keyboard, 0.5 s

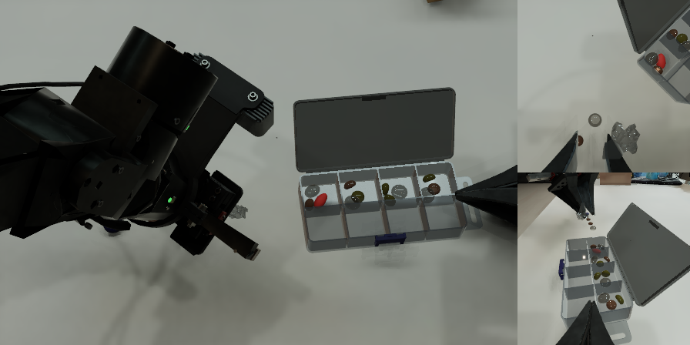R 180 665 351, -97 22 8, 8 0 100, 0. L -44 657 343, 29 89 35, 77 0 -64, 23. Camera 695, 0 87 49, 100 0 0

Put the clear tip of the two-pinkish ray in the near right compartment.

L> d4 f25 w5
